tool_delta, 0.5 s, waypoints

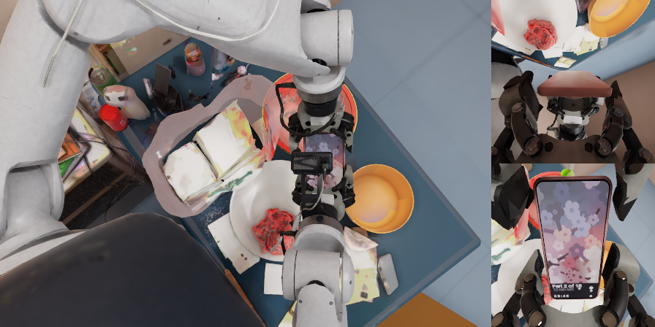R 157 778 154, 19 59 78, 97 -24 -5, 85. L 150 751 196, 18 88 -44, 98 -22 -4, 92. Camera 1032, 0 98 22, 100 0 0

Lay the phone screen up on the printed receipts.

R500500500500500500459 L500500500499500499521
